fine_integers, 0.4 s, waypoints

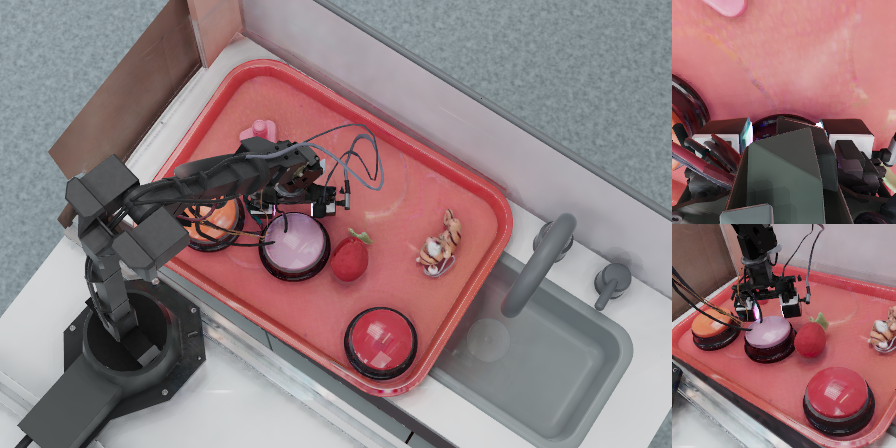R 242 -31 40, 0 0 -100, 65 -76 0, 42. Camera -36 -329 1341, 22 18 -96, 64 -77 0
24228,-3066,4042,-29440,-10912,36,4240

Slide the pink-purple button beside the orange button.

22416,-4108,3966,-28856,-12329,86,4240
